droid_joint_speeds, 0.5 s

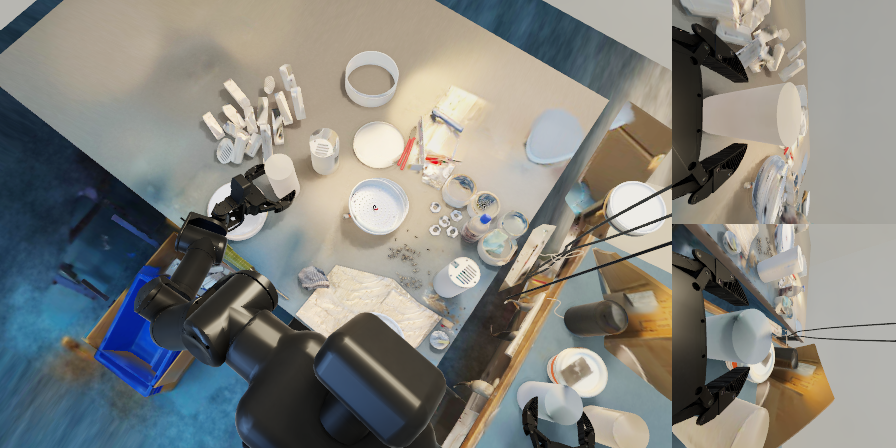R joints 47 -37 -18 -91 -38 -21 32, 306 -443 137, 88 33 -35, 35 -94 -1, 105. L joints 22 30 15 -71 29 -17 -31, 379 493 71, 93 -16 -35, -17 -99 0, 105. Camera 60 57 1280, 23 18 -96, 60 -80 0

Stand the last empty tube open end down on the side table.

[0.31, -0.02, -0.23, -0.29, -0.11, 0.07, -0.02, 0.00, 0.01, 0.00, 0.00, -0.03, -0.01, 0.01, 0.03, 0.42]
